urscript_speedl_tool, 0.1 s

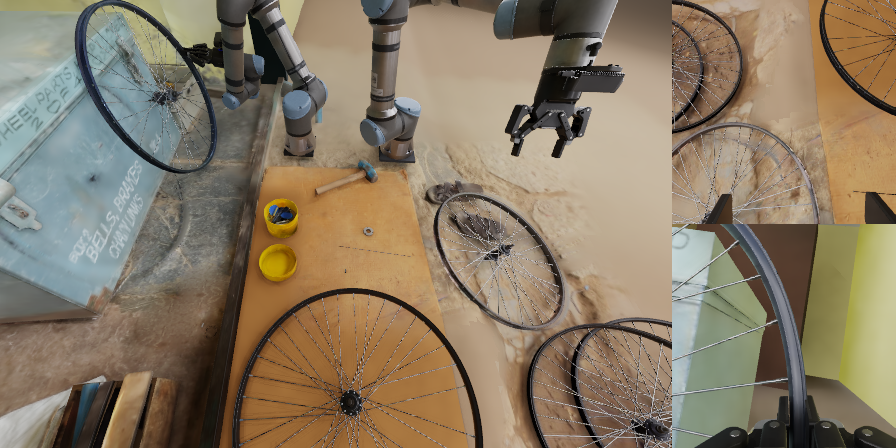R -626 509 1243, -97 -21 -12, -9 -15 99, 13. L 452 384 465, -1 88 -47, -100 1 5, 88. Camera 831, 2 81 58, 100 -3 0

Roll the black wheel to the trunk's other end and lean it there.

speedl(in_tool([0.096, -0.076, 0.008, 0.08, 0.06, -0.27]), a=5) # right
rq_move(255) # right
speedl(in_tool([0.000, 0.000, 0.000, 0.00, 0.00, 0.00]), a=5) # left
rq_move(0) # left
